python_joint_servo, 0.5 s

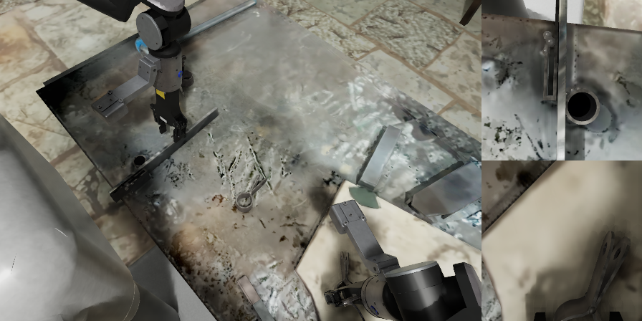R joints 85 78 -107 -112 39 50 39, 342 -291 34, 8 15 -98, 88 -47 0, 47. L joints -106 50 128 -109 -1 -30 -66, 302 196 67, -19 -2 -98, -14 99 0, 34. Camera 129 -237 689, 34 37 -86, 74 -67 0
right.servo_j([1.476, 1.361, -1.868, -1.955, 0.675, 0.871, 0.686])
right.gripper.move(0.047)
left.servo_j([-1.858, 0.874, 2.228, -1.899, -0.014, -0.515, -1.160])
left.gripper.move(0.034)

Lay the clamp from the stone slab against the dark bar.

right.servo_j([1.474, 1.361, -1.867, -1.953, 0.673, 0.868, 0.685])
right.gripper.move(0.000)
left.servo_j([-1.933, 0.899, 2.210, -1.922, -0.077, -0.529, -1.217])
left.gripper.move(0.045)
